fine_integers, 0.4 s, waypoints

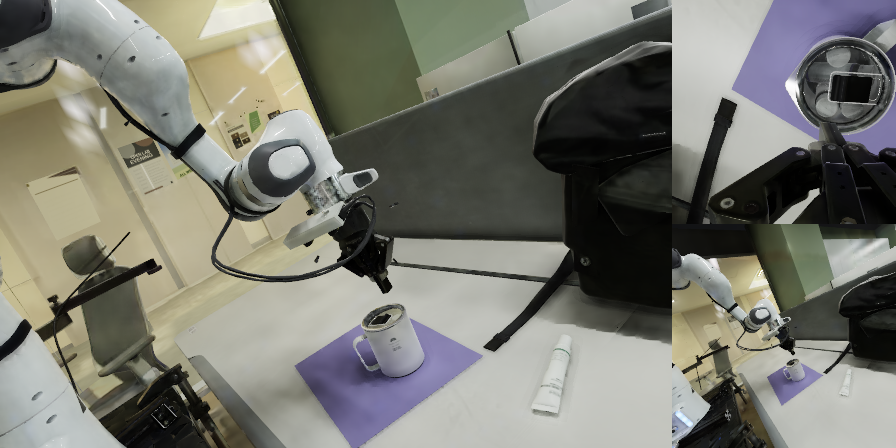R 533 -90 153, 6 -17 -98, -31 94 -18, 0. Camera 161 -682 447, 48 85 -22, 76 -52 -39
53255,-9012,15255,-4870,30607,-2693,14

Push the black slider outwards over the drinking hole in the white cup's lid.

50529,-9627,13002,-4337,30787,-2657,26
